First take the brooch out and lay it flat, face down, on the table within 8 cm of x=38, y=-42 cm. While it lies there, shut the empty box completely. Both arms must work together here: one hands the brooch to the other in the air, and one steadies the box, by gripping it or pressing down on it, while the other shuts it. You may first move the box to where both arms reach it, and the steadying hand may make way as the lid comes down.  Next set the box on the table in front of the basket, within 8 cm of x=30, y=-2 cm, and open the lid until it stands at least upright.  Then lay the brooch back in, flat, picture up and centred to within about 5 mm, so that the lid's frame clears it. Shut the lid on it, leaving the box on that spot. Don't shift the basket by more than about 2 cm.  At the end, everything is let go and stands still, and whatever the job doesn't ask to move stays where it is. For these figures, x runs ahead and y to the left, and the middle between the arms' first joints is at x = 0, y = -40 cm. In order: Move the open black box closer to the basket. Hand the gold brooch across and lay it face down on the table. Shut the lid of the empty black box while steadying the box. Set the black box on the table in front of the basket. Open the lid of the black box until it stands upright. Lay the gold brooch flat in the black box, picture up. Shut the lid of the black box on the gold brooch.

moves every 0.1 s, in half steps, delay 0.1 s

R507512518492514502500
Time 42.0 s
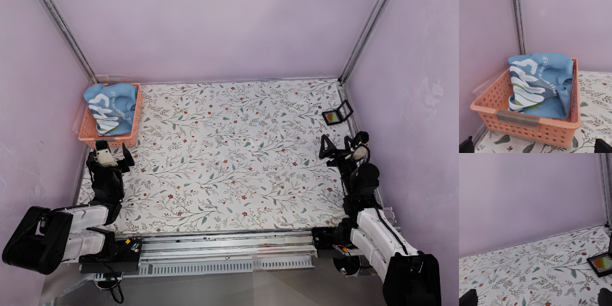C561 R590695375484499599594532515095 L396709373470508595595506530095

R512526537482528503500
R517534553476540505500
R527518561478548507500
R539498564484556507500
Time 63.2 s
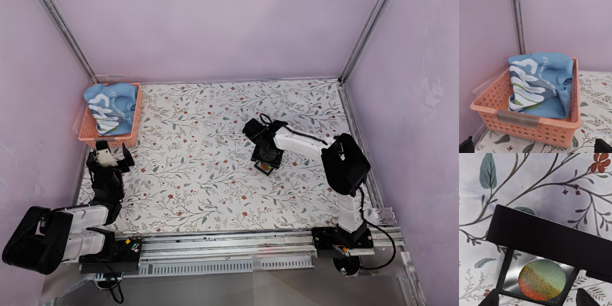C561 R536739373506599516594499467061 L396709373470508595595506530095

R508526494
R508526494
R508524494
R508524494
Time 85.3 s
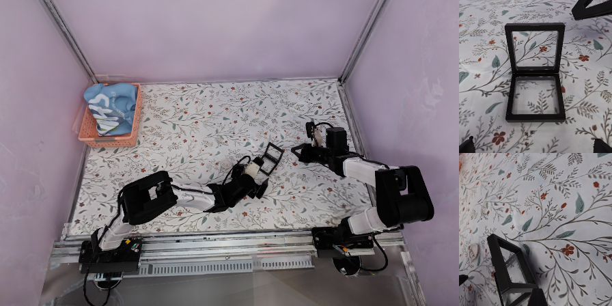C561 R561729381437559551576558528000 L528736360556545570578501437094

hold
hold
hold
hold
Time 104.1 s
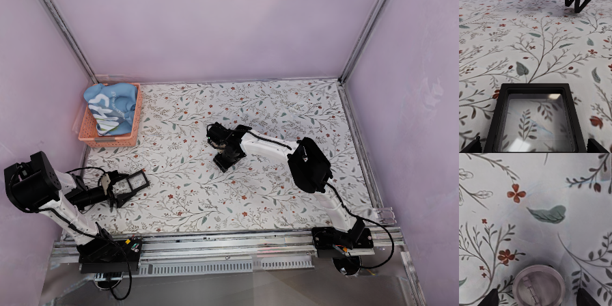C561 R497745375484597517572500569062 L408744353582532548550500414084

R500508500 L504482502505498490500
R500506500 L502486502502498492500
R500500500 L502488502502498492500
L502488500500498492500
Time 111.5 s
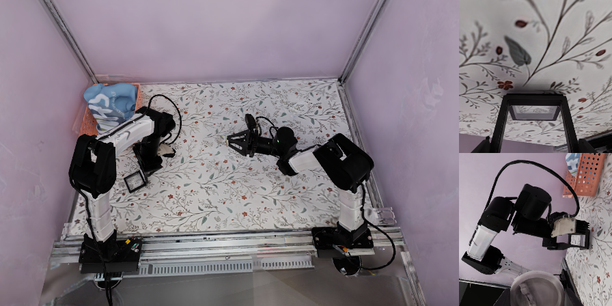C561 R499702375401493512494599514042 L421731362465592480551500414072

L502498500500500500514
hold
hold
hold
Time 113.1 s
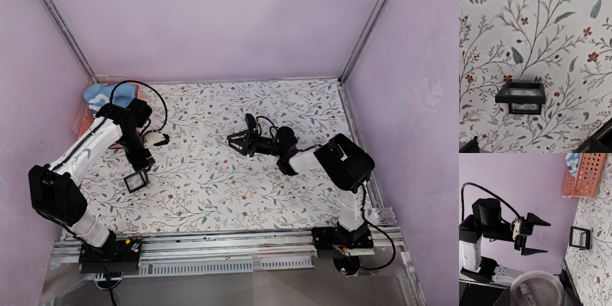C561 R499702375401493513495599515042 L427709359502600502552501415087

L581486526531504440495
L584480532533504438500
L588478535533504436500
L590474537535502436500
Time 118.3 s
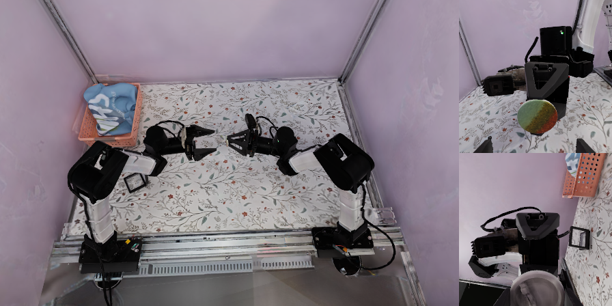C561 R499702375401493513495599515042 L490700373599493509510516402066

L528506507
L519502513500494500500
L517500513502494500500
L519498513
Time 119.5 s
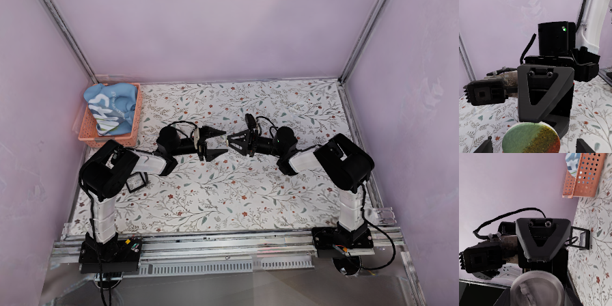C561 R499702375401493513495599515042 L499702374599494509510514402066

L502498506
L500498506
L500498504
hold
hold
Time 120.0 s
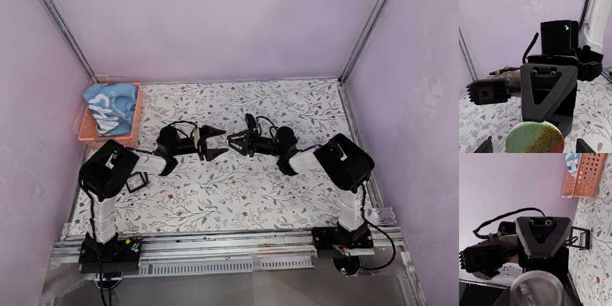C561 R499702375401493513495599515042 L499702375599494511511515402066

hold
hold
L500498500500500500495
L500498500500500500495
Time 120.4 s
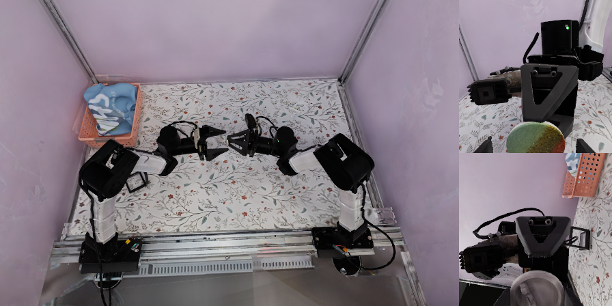C561 R499702375401493513495599515042 L499702375599494511512516402065

L500498500500500500492
L500498500500500500492
L500498500500500500492
L500498500500500500492
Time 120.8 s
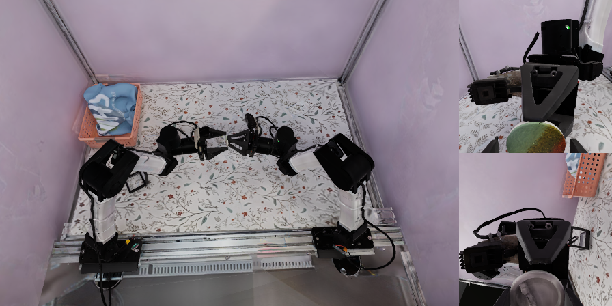C561 R499702375401493513495599515042 L499702375599494511512516402055

L500498500500500500492
L500498500500500500492
L500498500500500500492
L500498500500500500492
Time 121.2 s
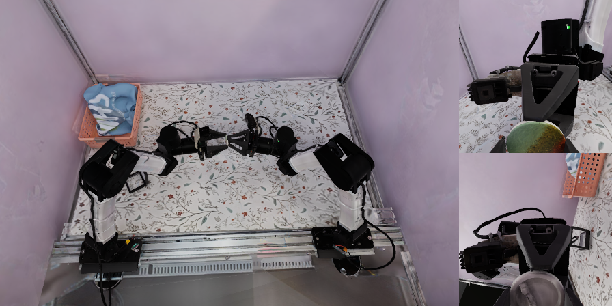C561 R499702375401493513495599515042 L499702375599494511512515402045

L500498500500500500492
L500498500500500500492
L500498500500500500495
L500498500500500500506
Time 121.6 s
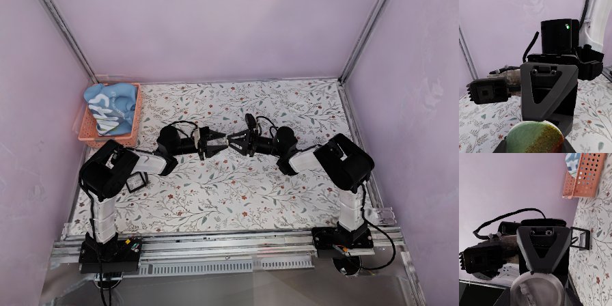C561 R499702375401493513495599515042 L499702375599494511512515402042

R500500498500498500521
R502500498500500500521
R500500498500500500516
L500496498
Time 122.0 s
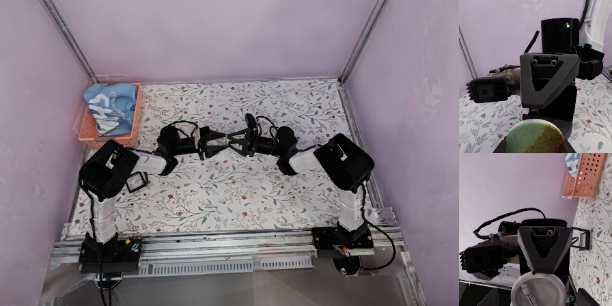C561 R499702375401493513495599515062 L499703375599495511512515402042

L500494500
L500496498
R524488501 L482480493
R546476500 L467464488500498502500
R566466499 L453448481
R578454494 L441446475498498506500
R585468486499496488516 L427488476489494519500
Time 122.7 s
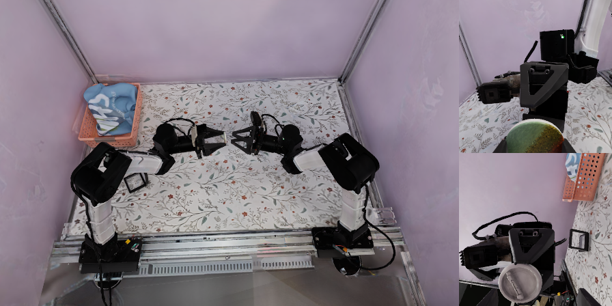C561 R504699377401492515494599516062 L496695374599493512513517402042

R587492483497494476516 L417536474476492533500
R565514481493494474510 L435560475474494533500
R559548487494494470517 L437576475472494537500
R554580493492494464517 L437582473470492538500
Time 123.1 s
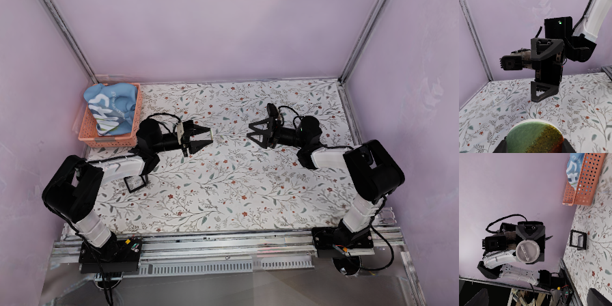C561 R517692379401496516499598519081 L486690372598502518518516403042

R546586494490494465511 L439580475470494534500
R536564492493496476500 L429576476470490538500
R517534481497494486500 L423578476470488542500
R505514476500494492500 L411586475465484548500
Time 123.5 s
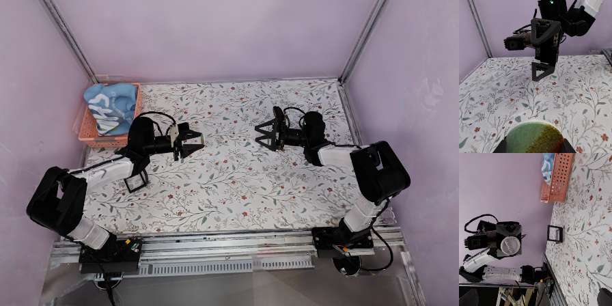C561 R523701381402510516512598515094 L477694370596518522521511403042

R503506478500494494500 L405582473465482550500
R503502480 L405580473463482550500
R503502482 L407572475463484550500
R503502484 L407562475465484548500
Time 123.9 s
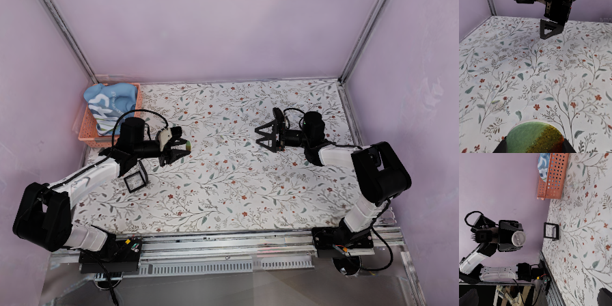C561 R524702380402512514514598515094 L464702368587541528529504404042

R501504488 L405556473465484548500
R500508492 L402554469465484548500
R500508496 L402550467465484548500
R500506498 L402546465465484548500
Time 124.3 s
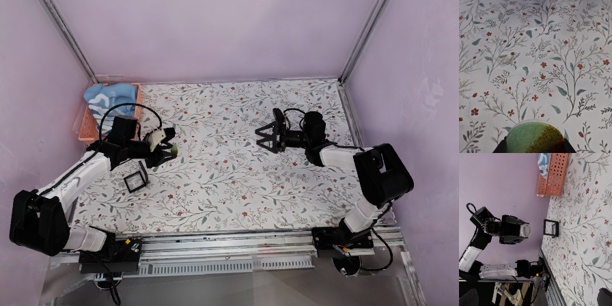C561 R524702378402513513515598516094 L451707366572563529538499408042

L400542461465484548500
L400538459468484546500
L398536459468484546500
L400538457466482546500
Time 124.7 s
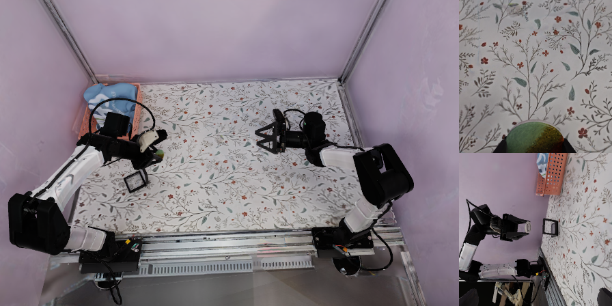C561 R524702378402513513515598515094 L438711364553580527547498412042

L402538459466482546500
L408546459466484544500
L418552464468486538500
L430552466470488532500
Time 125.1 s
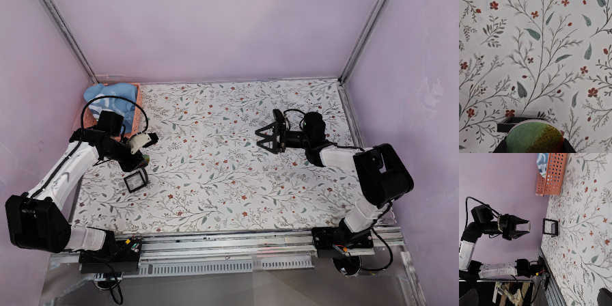C561 R524702378402513513515598515094 L424714360532592521555500416042

L453540474477492523500
L463536476479492517500
L469534478481492515500
L469534478481492513500
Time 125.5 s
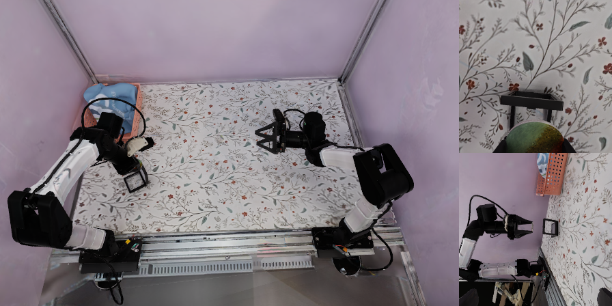C561 R524702378402513513515598515094 L418717359520597516558502419042

L471534478481492511500
L473534477481492511500
L475536475481492509500
L477536475481492509500
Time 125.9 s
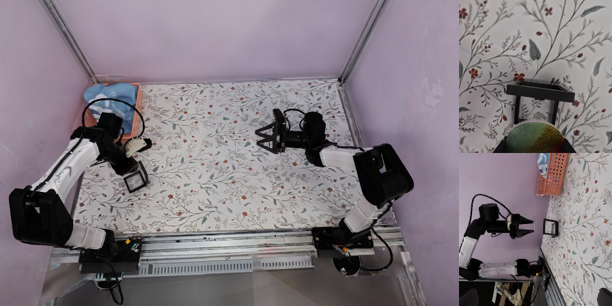C561 R524702378402513513515598516094 L414719359514598515560504420042

L477538473480492509500
L482538471480492507500
L485534471480494503500
L489530471482494501500
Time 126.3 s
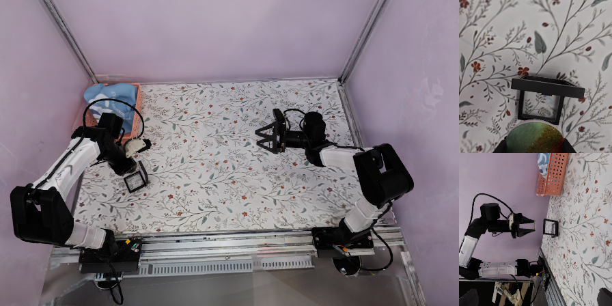C561 R524702378402513513515598516094 L412720359510598514560505420042

L491530472482494501500
L493530472482494501500
L493530472482494499500
L495526472484496499500
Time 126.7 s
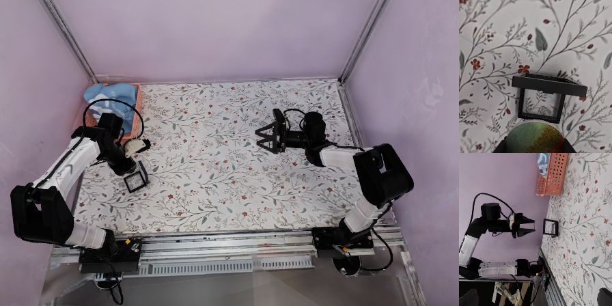C561 R524702378402513513515598516094 L412721358509599513561504421042

L497518478488496499500
L501508488
L502502496
hold
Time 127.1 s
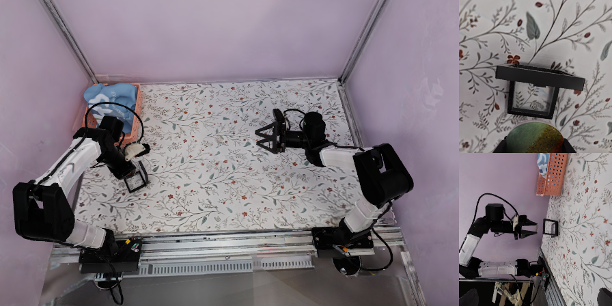C561 R524702378402513513515598516094 L411724355508599507562500422042

hold
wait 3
L500520500
L496540502
L494558504
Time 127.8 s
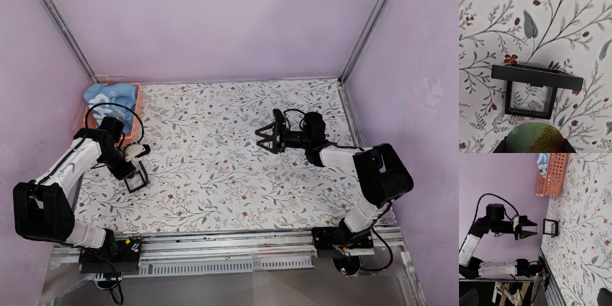C561 R524702378402513513515598516094 L411725354509599505563499422042

L493560514
L497538522510500499500
L497530526512502499500
L497526528514502499500
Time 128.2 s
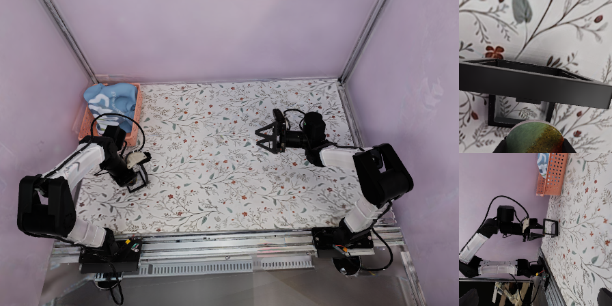C561 R524702378402513513515598516094 L409734352509600502564496423042

L497530522510502499500
L499526518508504498500
L501520520508504500500
L501516520510506501500
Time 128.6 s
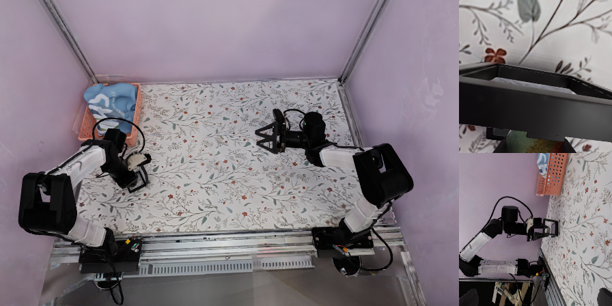C561 R524702378402513513515598516094 L409739353509600503565497424042

L501514518510506501500
L501514516508506500500
L501512516508506500500
L501510518508506500500
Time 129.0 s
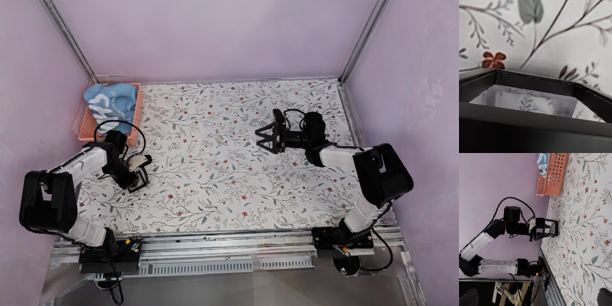C561 R524702378402513513515598516094 L409741353509600504565497424042

L501508514506504500500
L501506516506504500500
L499504514506504500500
L499504512506504500500
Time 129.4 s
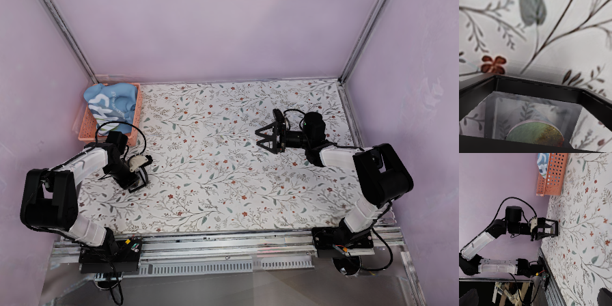C561 R524702378402513513515598516094 L409743354509599504565497424042

L499500512506504500500
L499500512506504500500
L499498512506504500500
L499498512506504500500
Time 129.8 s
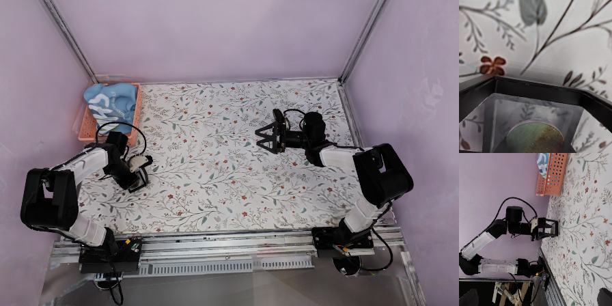C561 R524702378402513513515598516094 L409743354509599505565498424042

L501498510506504500500
L500498508
L500500504
hold
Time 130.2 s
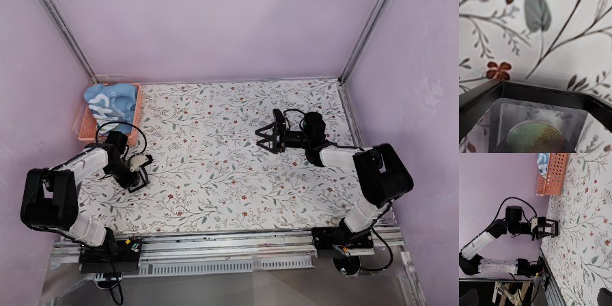C561 R524702378402513513515598516094 L409743355509599507564499423042

hold
hold
hold
L500498500500500500514
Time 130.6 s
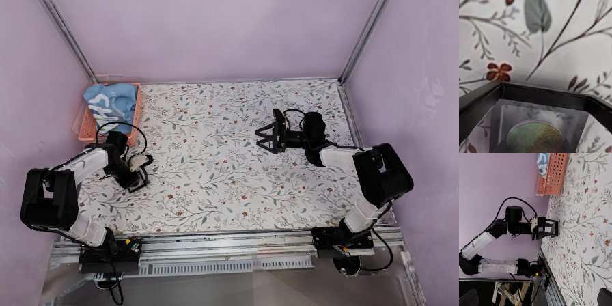C561 R524702378402513513515598516094 L409744355509599507563499423042

L500498500500500500510
L500498500500500500507
hold
hold
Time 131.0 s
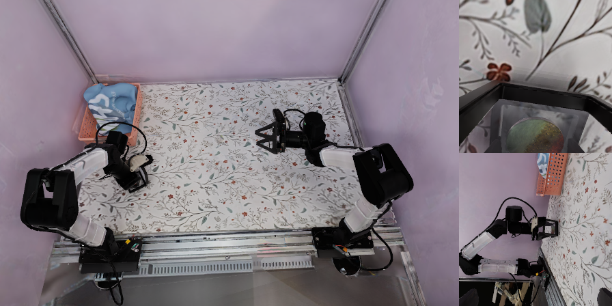C561 R524702378402513513515598516094 L409744355509599507563499423053

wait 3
L498472492
L497446486
L496422492
L496408506
L515400521498502504495
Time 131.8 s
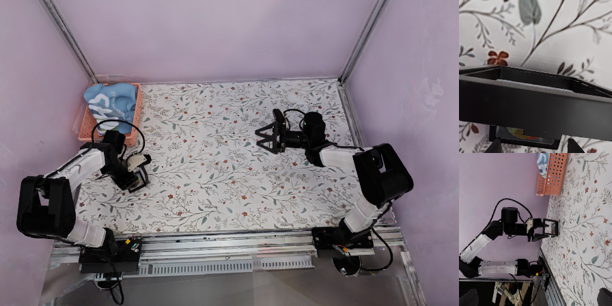C561 R524702378402513513515598516094 L408737353509599508563500423053

L531398522492504506495
L553424523483510517492
L567458524472512531492
L544494508472506529492
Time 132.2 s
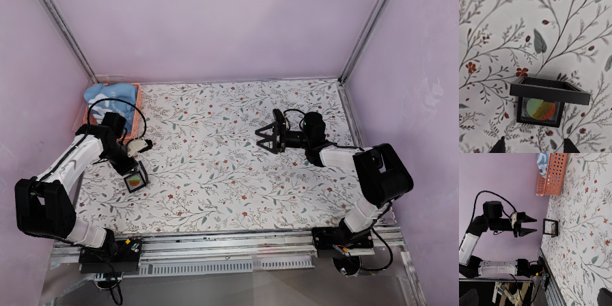C561 R524702378402513513515598516094 L414722360508599509559503419045

L538508508470506534492
L535502514474506539492
L527494519482504533492
L527516515487506527492
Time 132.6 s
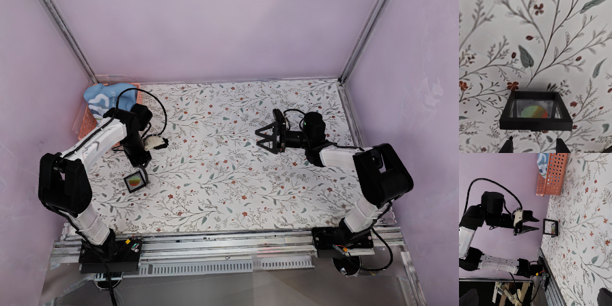C561 R524702378402513513515598516094 L424723364494600496552499415034

L506532498487500523492
L498526502491498520492
L500530506495498516492
L498526506499498510492
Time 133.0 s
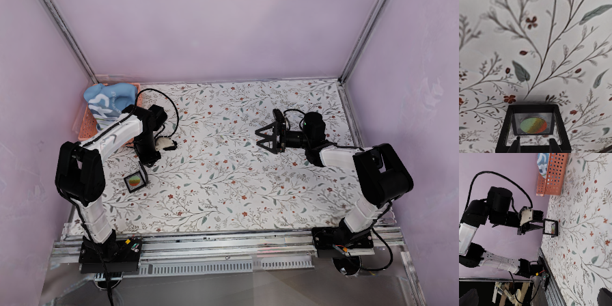C561 R524702378402513513515598516094 L426727365486598489550497413023

L498526506502498508492
L496530506502498506492
L494534500500498508493
L494536498500498508494
